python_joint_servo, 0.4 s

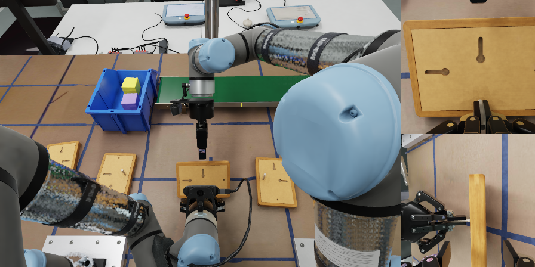R joints 115 -59 84 -75 -73 -71, 348 19 124, -67 -1 -75, 75 1 -67, 61. L joints -149 -114 -145 13 126 -52, 238 18 49, 67 1 -74, 2 -100 1, 7. Camera 3 -7 746, 56 4 -83, 2 -100 -4
right.servo_j([2.002, -1.026, 1.465, -1.306, -1.276, -1.237])
right.gripper.move(0.061)
left.servo_j([-2.606, -1.993, -2.531, 0.220, 2.194, -0.901])
left.gripper.move(0.007)

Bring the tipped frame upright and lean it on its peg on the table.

right.servo_j([2.017, -1.022, 1.545, -1.367, -1.264, -1.239])
right.gripper.move(0.048)
left.servo_j([-2.607, -1.994, -2.530, 0.218, 2.194, -0.899])
left.gripper.move(0.000)
